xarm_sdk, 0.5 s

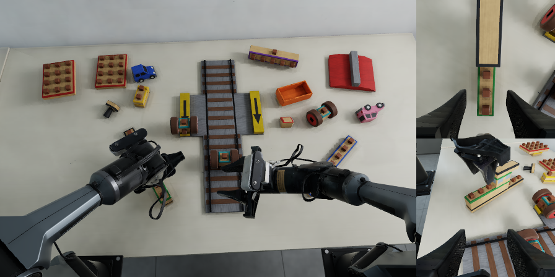R 201 -11 122, 17 85 -50, 98 -19 1, 55. L 226 165 107, 23 11 -97, 48 -88 1, 54. Camera -25 34 827, 43 -1 -90, -3 -100 0
right.set_servo_cartesian([201.0, -10.6, 121.6, 179.0, -60.1, 79.7])
right.set_gripper_position(472)
left.set_servo_cartesian([225.9, 165.5, 106.5, 179.4, -14.7, 28.9])
left.set_gripper_position(463)

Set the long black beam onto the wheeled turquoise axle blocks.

right.set_servo_cartesian([200.8, -10.7, 121.6, 179.2, -60.2, 79.6])
right.set_gripper_position(476)
left.set_servo_cartesian([228.5, 166.3, 78.7, 179.8, -14.8, 28.7])
left.set_gripper_position(473)
